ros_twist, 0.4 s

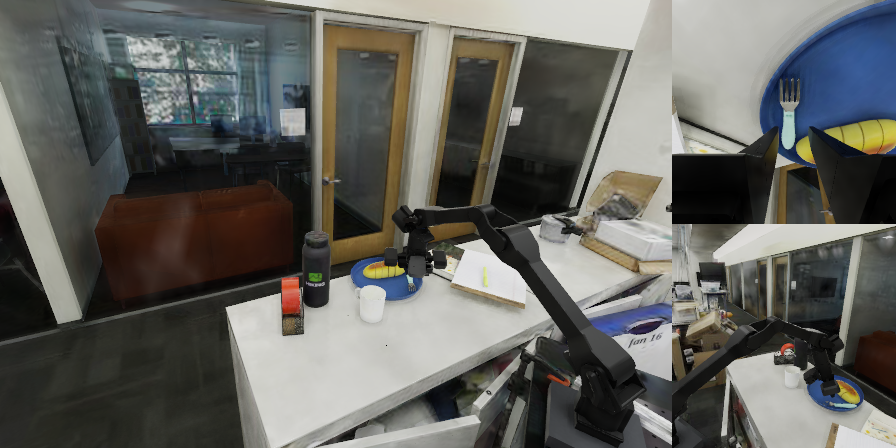R 467 -314 66, 13 -35 -93, 90 44 -3, 28. Camera 185 596 622, 50 -77 -39, -84 -55 3

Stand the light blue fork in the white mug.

twist: {linear: {x: 0.018, y: -0.037, z: -0.085}, angular: {x: -0.01, y: -0.01, z: -0.01}}
gripper: {position: 0.028}
